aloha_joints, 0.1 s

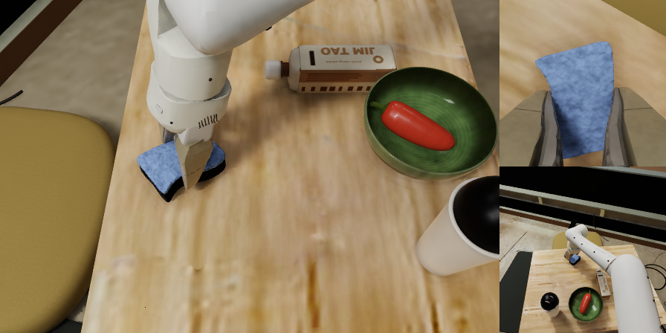R joints -1 74 70 39 -63 75 8, 779 22 28, 23 13 -96, 49 -87 0, 65. Camera 661 308 559, 2 -47 -88, -100 -6 0
[-0.013, 1.289, 1.230, 0.672, -1.106, 1.317, 0.145, 0.63]

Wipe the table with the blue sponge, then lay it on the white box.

[-0.046, 1.286, 1.227, 0.689, -1.103, 1.319, 0.130, 0.52]
